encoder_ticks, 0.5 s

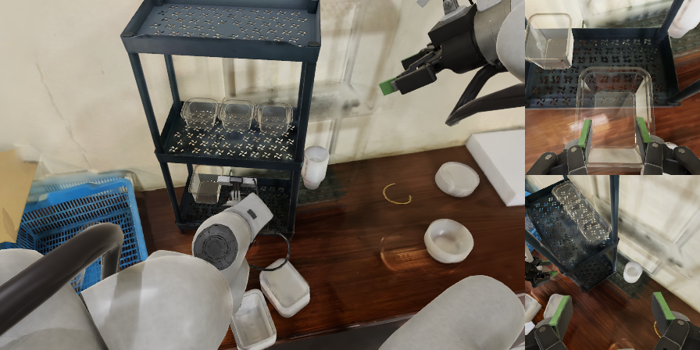R joints 23 -54 -33 -139 6 122 -48, 421 -348 521, 52 48 -71, 67 -74 0, 90. L joints 47 -24 -108 -155 -43 193 -8, 385 -43 166, 62 -17 -76, -24 -97 2, 53. Camera -117 -2 925, 64 -12 -76, -18 -98 0
2312,1434,1672,469,2121,3441,1506,90,2580,1777,820,280,1556,4240,1954,53

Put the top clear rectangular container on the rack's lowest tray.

2312,1434,1672,469,2121,3441,1506,91,2605,1801,802,270,1582,4255,1969,91
